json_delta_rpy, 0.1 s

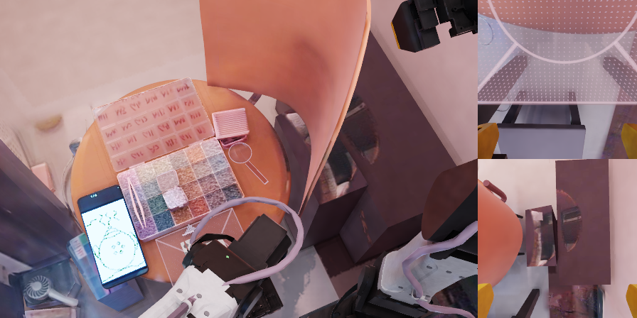R 274 -353 301, 45 1 -89, -3 -100 -3, 94. L 87 25 21, 1 0 -100, 2 -100 0, 90. Camera -24 55 785, 41 -17 -90, -39 -92 0

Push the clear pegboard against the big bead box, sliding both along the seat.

{"left": {"grip": 0.96}}
